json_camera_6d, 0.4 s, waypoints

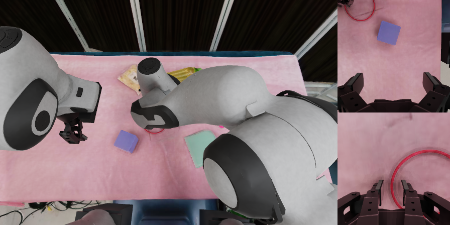R -58 -19 890, 0 37 93, -5 93 -37, 25. L -237 30 573, 1 40 92, -6 92 -40, 85. Camera 846, 0 -36 -93
{"right": {"position": [-0.058, -0.019, 0.890], "rotation": [0.999, 0.049, -0.020, -0.053, 0.928, -0.368], "gripper": 0.025}, "left": {"position": [-0.237, 0.030, 0.573], "rotation": [0.998, 0.056, -0.032, -0.064, 0.916, -0.396], "gripper": 0.085}}

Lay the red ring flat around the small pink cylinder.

{"right": {"position": [-0.059, -0.018, 0.893], "rotation": [0.999, 0.051, -0.019, -0.055, 0.929, -0.365], "gripper": 0.025}, "left": {"position": [-0.237, 0.030, 0.573], "rotation": [0.998, 0.056, -0.032, -0.064, 0.916, -0.396], "gripper": 0.085}}
